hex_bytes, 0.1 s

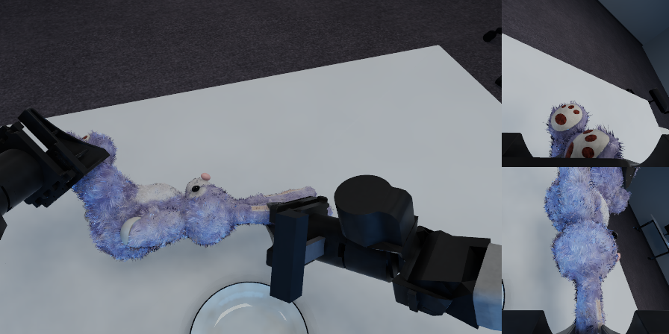R 34 491 307, -79 39 48, 7 -72 69, 24. L -226 421 347, 21 39 90, 76 -65 11, 44. Camera 645, 0 78 63, 100 0 0

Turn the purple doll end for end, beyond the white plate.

7EB7E07A275D72286BFFF80F8558F475473584AFFF
